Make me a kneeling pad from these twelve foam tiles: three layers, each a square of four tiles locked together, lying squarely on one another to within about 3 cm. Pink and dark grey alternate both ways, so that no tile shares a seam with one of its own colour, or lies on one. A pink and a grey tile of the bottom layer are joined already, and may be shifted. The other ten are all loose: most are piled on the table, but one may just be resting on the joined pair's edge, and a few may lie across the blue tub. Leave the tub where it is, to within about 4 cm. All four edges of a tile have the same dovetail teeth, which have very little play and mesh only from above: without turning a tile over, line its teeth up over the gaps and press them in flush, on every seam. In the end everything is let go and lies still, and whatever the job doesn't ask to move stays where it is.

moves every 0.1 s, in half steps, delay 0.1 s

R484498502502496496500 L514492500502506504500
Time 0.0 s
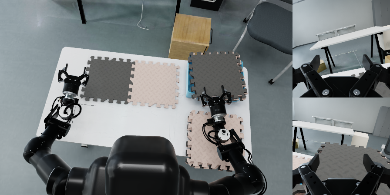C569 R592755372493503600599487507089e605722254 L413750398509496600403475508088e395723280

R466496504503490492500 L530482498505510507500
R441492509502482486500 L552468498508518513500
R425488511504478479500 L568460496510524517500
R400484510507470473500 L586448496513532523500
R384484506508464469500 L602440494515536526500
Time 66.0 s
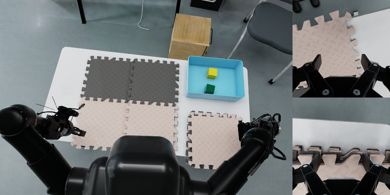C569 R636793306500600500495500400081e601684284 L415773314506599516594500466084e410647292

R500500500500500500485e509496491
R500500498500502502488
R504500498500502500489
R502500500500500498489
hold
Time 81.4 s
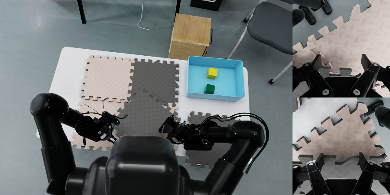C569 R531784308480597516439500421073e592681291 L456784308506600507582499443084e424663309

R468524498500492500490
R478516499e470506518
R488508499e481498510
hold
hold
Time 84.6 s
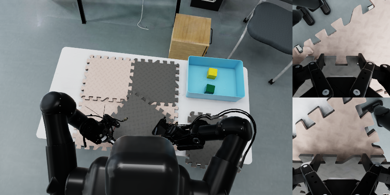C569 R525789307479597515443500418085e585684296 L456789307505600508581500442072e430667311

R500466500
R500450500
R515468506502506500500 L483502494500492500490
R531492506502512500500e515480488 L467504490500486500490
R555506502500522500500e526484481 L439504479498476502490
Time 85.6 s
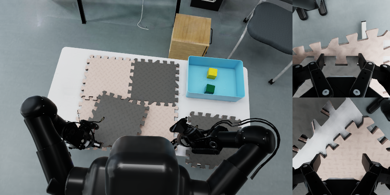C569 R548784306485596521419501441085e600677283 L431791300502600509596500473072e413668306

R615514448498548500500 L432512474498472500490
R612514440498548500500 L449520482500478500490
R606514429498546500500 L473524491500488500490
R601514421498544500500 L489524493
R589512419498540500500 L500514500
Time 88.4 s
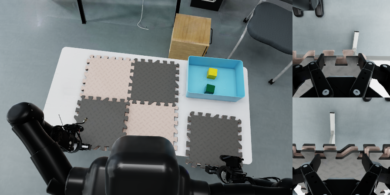C569 R598793270503597526401500511085e617673242 L418795295500600505600500491072e403671302

L500504500
L500504498
L502504502
L504506503
L504506498
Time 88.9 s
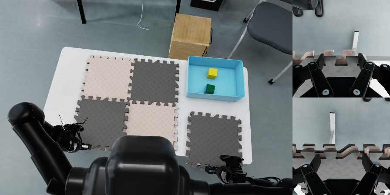C569 R598793270503597526401500511085e617673242 L418796295500600506600500491072e403671302

L499506492
L495504493
L495504493
L494506497
L492506499
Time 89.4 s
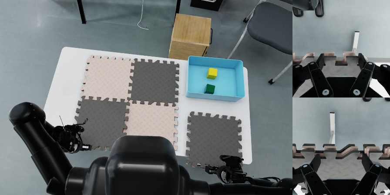C569 R598793270503597526401500511085e617673242 L418797295501600506600500491072e403673303

L495506505
L497506506
L500504504
L502504502500498500490
L502510498
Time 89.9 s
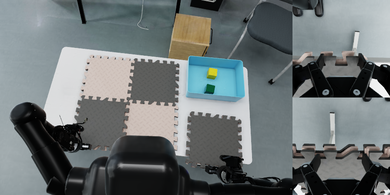C569 R598793270503597526401500511085e617673242 L418798296501600506600500491072e403674303

L498514496500500500504
L497510494
L500504496
L500502496498500500514
L500500496498500500512
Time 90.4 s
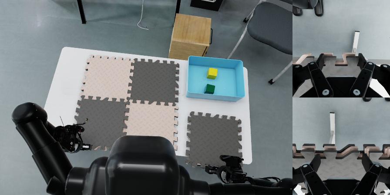C569 R598793270503597526401500511085e617673242 L417800295501600506600500492074e403676303

L500500498500500500508
hold
hold
hold
R498508500
R498516500
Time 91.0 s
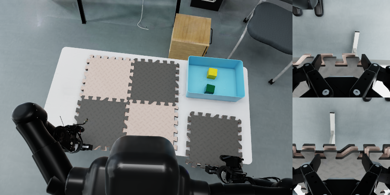C569 R598793270503597526401500511085e617673242 L417800295501600506600500492084e403676303

R498516498
R500512496
R500508498
R500506498
R502502500500502500476
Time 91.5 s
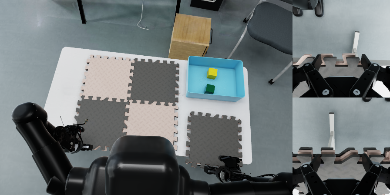C569 R597796270503597526401500511085e617675247 L418800295501600506600500492084e403676303

R502500500500502498476
R502500502500500498485
R500500500500500500488
R500500502500500500489
R502500502500500500489
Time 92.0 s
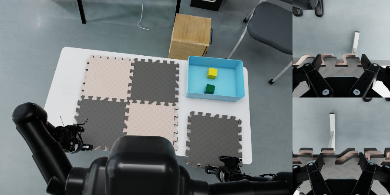C569 R597797270503597526401500512073e617675246 L418800295501600506600500492084e403676303

R502484502
R502468502
R511448511502494500490
R522434519502488500490
R535416538504482500490
R540404550506476499490
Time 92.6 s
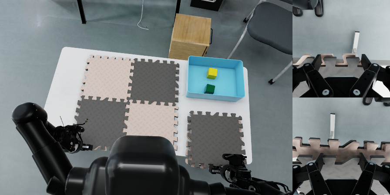C569 R600785271500597523400500503073e616669230 L418800295501600506600500492084e403676303

R518414564506468499490
R490432570504460500490
R442464573504458500490
R412488571502460500490
R386498558500462502490 L504484502
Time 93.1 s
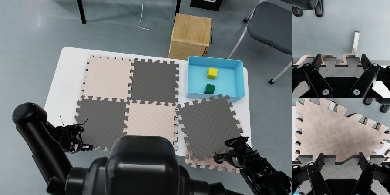C569 R596770287493597524404500471073e614669225 L418800295501600506600500492084e404675303

R384498554502468500490 L508468501500502500500
R378500545500470500490 L535464510502512500500
R378502541500472500490 L562464515504520500500
R378510539500476502490 L595468521504530498500
R378518537500476502490e465538631 L612470525505536495500
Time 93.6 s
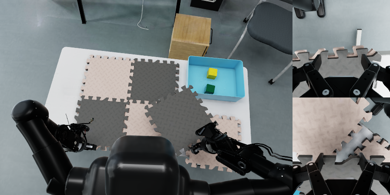C569 R567770300487597522414500449073e615672254 L426793296501600507598500482084e408670305

R387522532500478500490e454542620 L624470523505540495500
R392526525498482500490 L623472521506540497500
R418538520500486500490 L626472523506542497500
R437548514500488502490 L626472523506542497500
R468552504498494500490e461522543 L620472526508538497500
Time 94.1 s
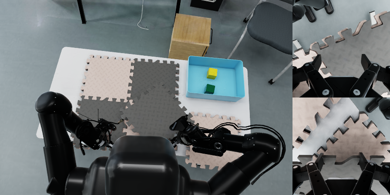C569 R543777308484597520422500437073e604681280 L457786302507599509587498450084e428666310

R486550500e471514530 L614474525508536497500e588474492
R498536498 L599478522506532497500e575478489
R498526496 L589480520506528497500
R498512498 L570488516504522498500
Re489488509 L558494513504518498500
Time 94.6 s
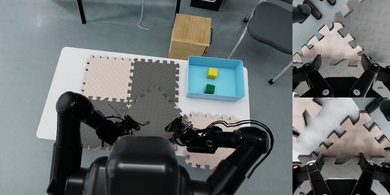C569 R540787308484597519423500436073e598686286 L483780307512599511569499428084e446662309

Re487482510 L535504510504510500500
L519512504502506500500
L506510501e497518508
L502504500e491512507
hold
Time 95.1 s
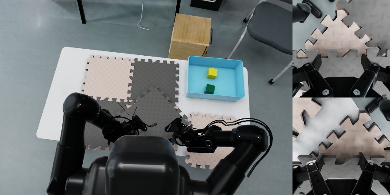C569 R540787308484597519423500436073e597684288 L489782308513598511563500423084e450664309

hold
hold
hold
hold
L500510500
L498520498
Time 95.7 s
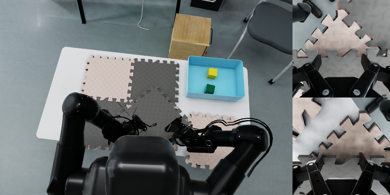C569 R540787308484597519423500436073e597684288 L489782308514598511564500423084e449665310

L496524497
L498522498
L498516500e493522509
L498514500e489520507
L500510498
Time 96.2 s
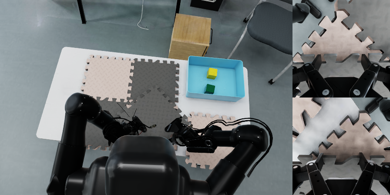C569 R540787308484597519423500436073e597684288 L489787308514598512563500423084e449669311

L502506498
L502502500498500500475
L500500500498500500475
L500498500500498500485
L502498500500498498487
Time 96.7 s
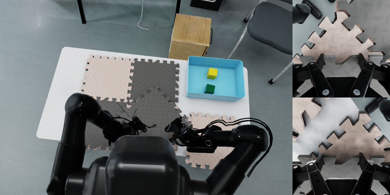C569 R540787308484597519423500436073e597684288 L489788308513599511563500423073e449671312

L502500500500500498488
L502500500500500500488
hold
hold
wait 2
R500500500500500500514
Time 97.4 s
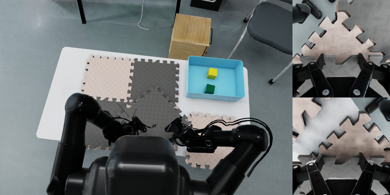C569 R540787308484597519423500436073e597684288 L489788308513599511564500423072e449671312

R500500500500500500514
R500500500500500500510
hold
hold
hold
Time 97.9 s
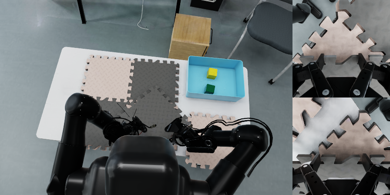C569 R540787308484597519423500436085e597683288 L489788308514599511564500423072e449671312

hold
R500494500
R500486500
R500466502
R502450502
R516468496502504500500e503458490 L490500513500494500490
R531494486500510498500e503470492 L481500524500490500490
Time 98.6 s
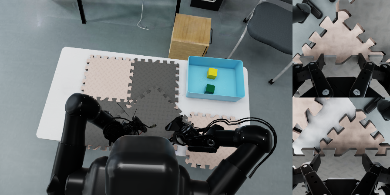C569 R540780307483597519423499436085e598679286 L489787308514598511564500423072e448671312

R555508469495516495500 L467502544500482500490
R568510464495522493500 L458504555500476500490
R591516451495530495500 L444506573500470500490
R604518441496534497500 L435506582500466500490
R613520434498538496500e554488413 L427504593500460500490
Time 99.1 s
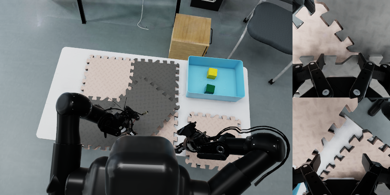C569 R557782299491598519412501452085e605675276 L479788322511598513577500437072e440670313

R613520434502540500500e548486400 L427504595500460500490
R614520430506540501500 L425506598500460502490
R614520430508540503500 L425506596500460500490
R611518430510538503500 L430506591500462500490
R613518436514538500500 L434506584500464502490
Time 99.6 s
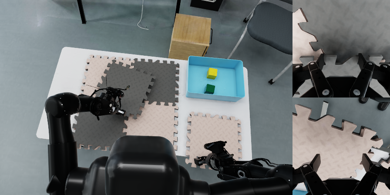C569 R585787283497596527401501483085e616673250 L461789347506599516595500467072e431674313

R598518442516534500500 L444506571500470500490
R586516447514528500500 L449508561500476500490
R567516456512520501500 L461516545500482500490
R556518463510516499500 L472524534500486500490
R529522474504510500500 L488528514498492500490
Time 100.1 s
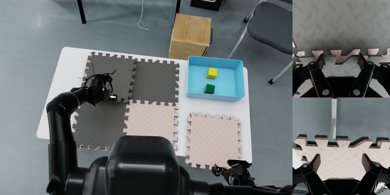C569 R607791272504591542400500509085e617671238 L448791363502598517599500489072e429680314

R512524484 L496526502
R501514494 L502516496
R500506496 L500506496
hold
hold
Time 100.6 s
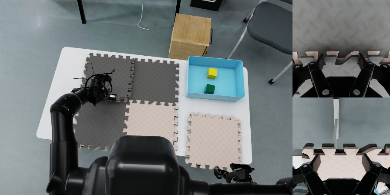C569 R609794269505590542401500512085e617674244 L447794364501599517600500492072e430685314

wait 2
L498510498500500500504
L498518498
L498520500
L498518500500500500490
L498510500
L500504498500500500504
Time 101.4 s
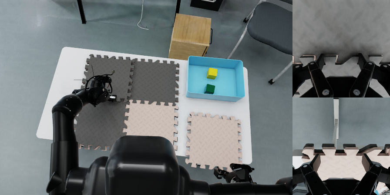C569 R609794269505591542401500512085e617675244 L447798364501599517600500492072e430688314

L500502498500500500514
L500502498500500500512
L500494498500500500508
L500488498
L498470502
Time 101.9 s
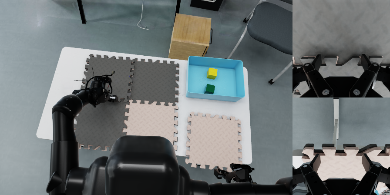C569 R609794269505591542401500512085e617675244 L447798364501599516600500492084e430687314

L498458502
L500470504
L500488502
hold
hold
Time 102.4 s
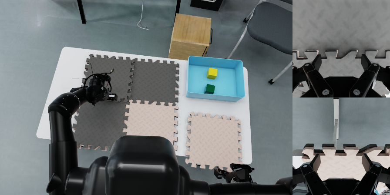C569 R609794269505591542401500512085e617675244 L447792364501599517600500492084e428682314

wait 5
L500484498
L497468494
L481462474500504500500
L466464450500508500500
L447466424500512500500
